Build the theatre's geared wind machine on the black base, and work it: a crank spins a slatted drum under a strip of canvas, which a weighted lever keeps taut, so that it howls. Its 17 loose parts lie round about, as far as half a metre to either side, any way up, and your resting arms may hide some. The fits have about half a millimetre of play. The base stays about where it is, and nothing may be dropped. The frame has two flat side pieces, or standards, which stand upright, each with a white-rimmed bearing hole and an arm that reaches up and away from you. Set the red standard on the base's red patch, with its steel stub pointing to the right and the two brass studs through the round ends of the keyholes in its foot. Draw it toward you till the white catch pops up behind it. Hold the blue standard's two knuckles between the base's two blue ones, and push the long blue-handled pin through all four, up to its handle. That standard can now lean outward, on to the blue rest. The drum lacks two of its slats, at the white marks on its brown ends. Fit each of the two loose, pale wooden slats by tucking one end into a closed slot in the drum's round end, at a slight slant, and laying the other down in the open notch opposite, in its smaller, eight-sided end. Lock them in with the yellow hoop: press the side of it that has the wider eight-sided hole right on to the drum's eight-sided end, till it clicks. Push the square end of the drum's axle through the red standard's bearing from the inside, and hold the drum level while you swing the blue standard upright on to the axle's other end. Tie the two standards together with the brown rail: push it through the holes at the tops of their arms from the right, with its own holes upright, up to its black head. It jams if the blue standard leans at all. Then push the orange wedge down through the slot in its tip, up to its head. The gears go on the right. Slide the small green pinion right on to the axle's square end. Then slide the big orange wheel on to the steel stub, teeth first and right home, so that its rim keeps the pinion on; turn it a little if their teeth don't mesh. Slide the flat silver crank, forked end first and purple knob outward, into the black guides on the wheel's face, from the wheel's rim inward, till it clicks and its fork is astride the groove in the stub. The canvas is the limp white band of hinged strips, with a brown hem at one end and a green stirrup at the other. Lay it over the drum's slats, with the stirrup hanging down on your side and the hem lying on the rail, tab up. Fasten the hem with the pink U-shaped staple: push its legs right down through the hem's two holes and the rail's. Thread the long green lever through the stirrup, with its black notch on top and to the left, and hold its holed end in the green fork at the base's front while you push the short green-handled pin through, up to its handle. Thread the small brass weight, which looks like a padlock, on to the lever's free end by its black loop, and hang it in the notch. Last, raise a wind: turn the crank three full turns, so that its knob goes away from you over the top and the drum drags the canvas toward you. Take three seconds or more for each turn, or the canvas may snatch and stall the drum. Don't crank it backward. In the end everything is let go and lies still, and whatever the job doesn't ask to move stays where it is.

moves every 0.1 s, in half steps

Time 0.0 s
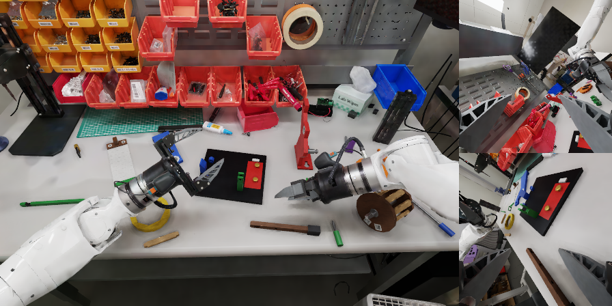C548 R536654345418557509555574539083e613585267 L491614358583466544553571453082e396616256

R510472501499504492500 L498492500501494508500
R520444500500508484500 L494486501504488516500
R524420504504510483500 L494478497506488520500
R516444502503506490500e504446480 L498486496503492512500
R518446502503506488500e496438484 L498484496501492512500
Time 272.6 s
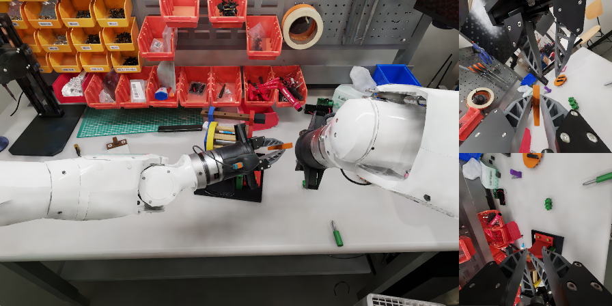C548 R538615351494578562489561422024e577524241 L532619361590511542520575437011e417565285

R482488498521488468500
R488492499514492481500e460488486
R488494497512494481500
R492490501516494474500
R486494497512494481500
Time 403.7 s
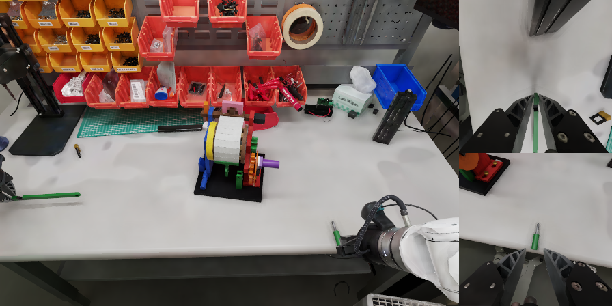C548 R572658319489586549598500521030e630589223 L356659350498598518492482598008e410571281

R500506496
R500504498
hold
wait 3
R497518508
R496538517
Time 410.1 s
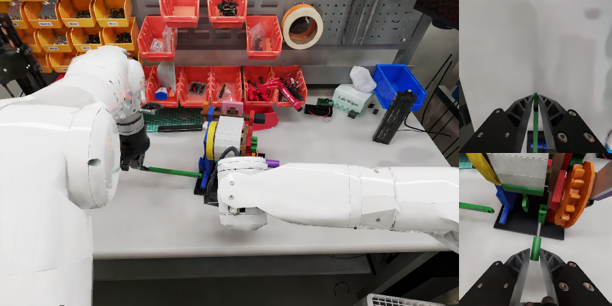C548 R505654344498586551600501504015e580570287 L441651370492600506511495599008e458552293

L539496512
L527496507498502502493
L531496507
L535496509
L527496505498502500493
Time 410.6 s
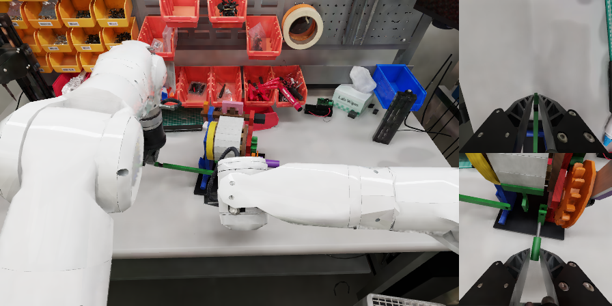C548 R505654344498586551600501504015e580571287 L449650372491599505512496599008e464554294

L520498504
L517498504
L514498503
L514498503498502502493
L514500503
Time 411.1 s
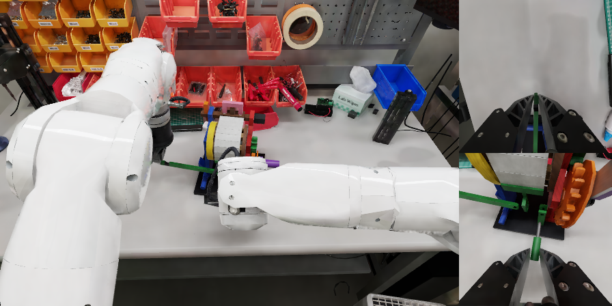C548 R505654344498586551600501504015e581571287 L454649373490599504514498599008e465556295

Re502510502 L514500503
Re502510502 L508500501
hold
hold
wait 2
L500500502504500496493
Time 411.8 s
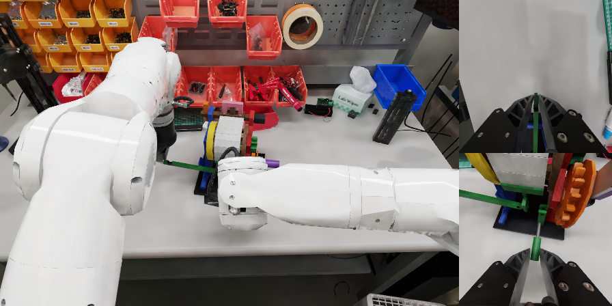C548 R505654344498586551600501504015e581572287 L455649373490599504514497599008e466556295

L500502504509502491493
L498502500505500493493
L497504494
hold
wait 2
L504502500
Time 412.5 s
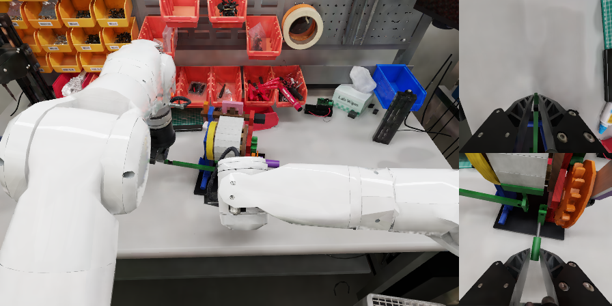C548 R505654344498586551600501504015e581572287 L455649374493600507514493599008e465554293

L510502497
L510502497
L508500499
L506500499
L510500499
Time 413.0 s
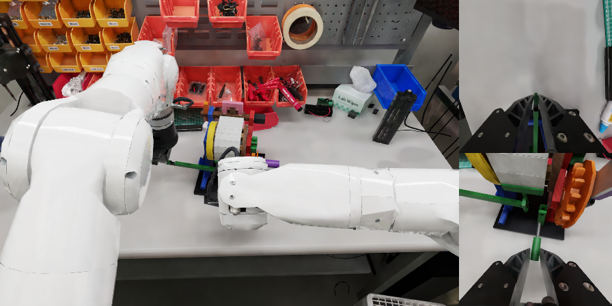C548 R505654344498586551600501504015e581572287 L457650373494600507514494599008e466554293

L512500497
L514500497
L514502495
L512502495
L512500495
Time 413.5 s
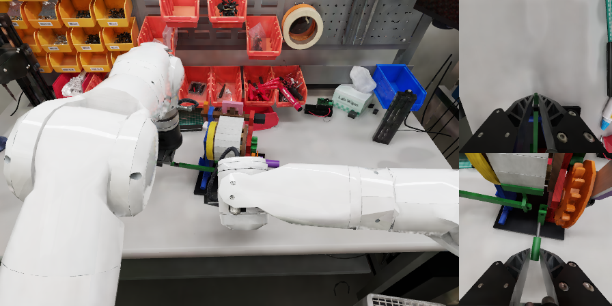C548 R505654344498586551600501504015e581572287 L460650373494600507514494599008e468553293

L514500495
L514502497
L514502495
L514502495
L512500495
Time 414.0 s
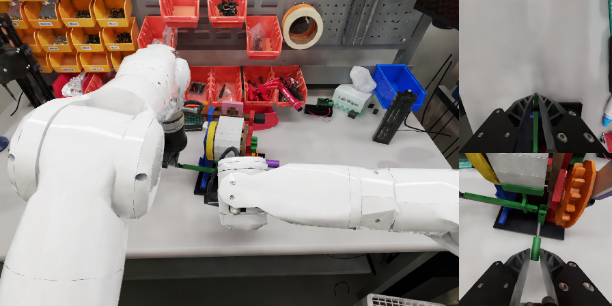C548 R505654344498586551600501504015e581572287 L463651372494600507514494599008e469552292

L508500497
L508500499
L510500499
L510500499
L512500497
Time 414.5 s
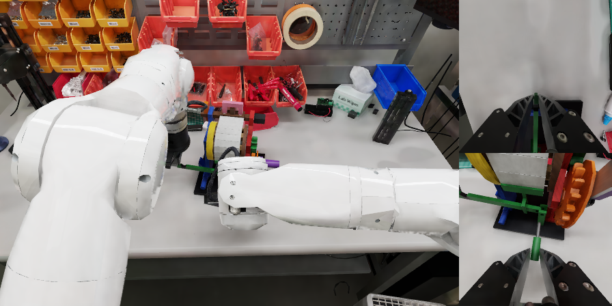C548 R505654344498586551600501504015e581572287 L465651371494600507514494599008e470552292

L516502496
L514500499
L510500499
L506500499
hold
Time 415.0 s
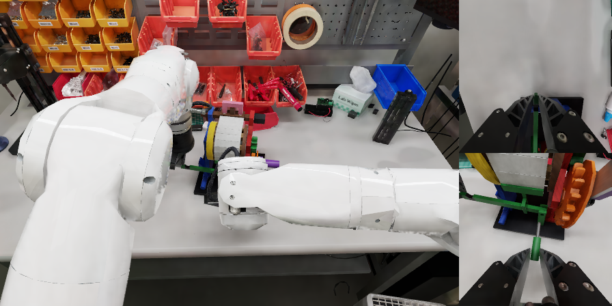C548 R505654344498586551600501504015e581572287 L467651371494600507514494599008e471552291

hold
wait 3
R503500506500504500490
R503500512498508500490
R499502510498506500490
R497500510
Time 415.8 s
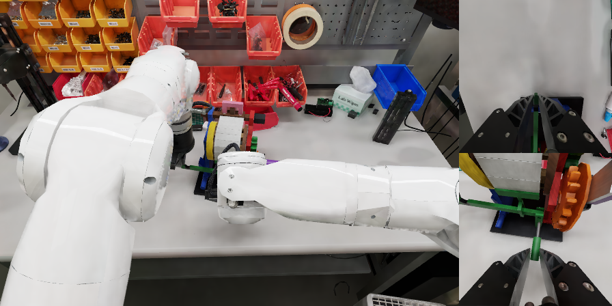C548 R506654347500586550600500500015e580572287 L468651371494600507514494599008e471552291

R499502512
R499502510
R497502506
R499502506
R499502506
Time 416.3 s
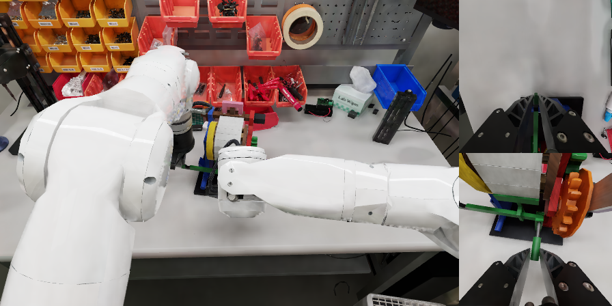C548 R506654349499586550600501500015e579573288 L468651371494600507514494599008e471552291

R499502506
R499502506
R501502506
R501502508
R501502508
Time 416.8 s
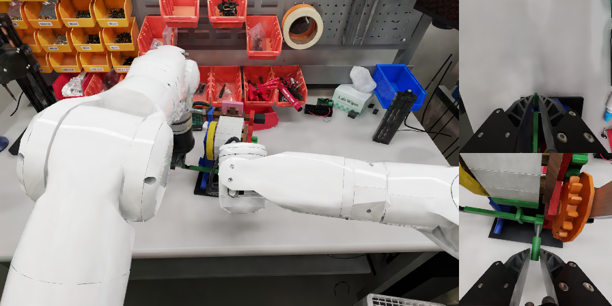C548 R506654351499587550600501500015e579573288 L468651371494600507514494599008e471552291

R501502508
R501502510
R499502510
R499500510
R499502508
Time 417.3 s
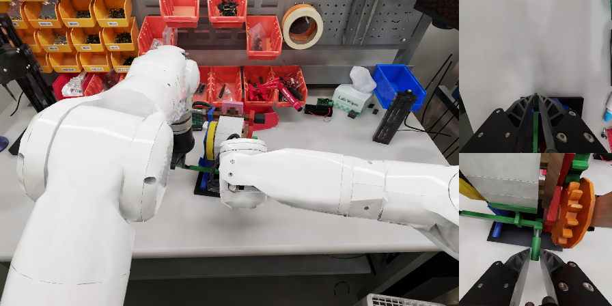C548 R507654353499587550600501500014e579573288 L468651371493600507514494599008e471552291

R499502510
R499502512
R499502514
R499502510
R501500508e498512504
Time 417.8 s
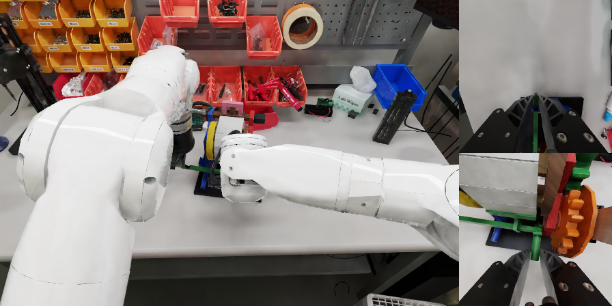C548 R507654355500587550600500500014e578574288 L468651371493600507514494599008e471552291

R501500506e498512504
R501500508
R501498508
R501498506
R500500504
